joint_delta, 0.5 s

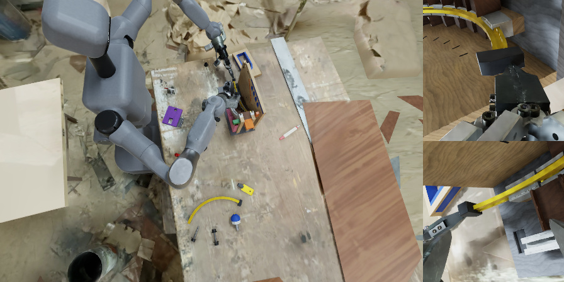R joints -153 -48 112 102 160 -7 31, 548 66 102, 39 66 -64, -4 -69 -73, 80. L joints -51 -46 129 -81 29 -24 -47, 576 169 67, 35 -84 -40, 10 46 -88, 0. Camera 379 -507 1088, 3 26 -96, 100 -8 1

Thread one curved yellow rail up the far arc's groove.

R500500500500500500500501 L529488485504487520493500
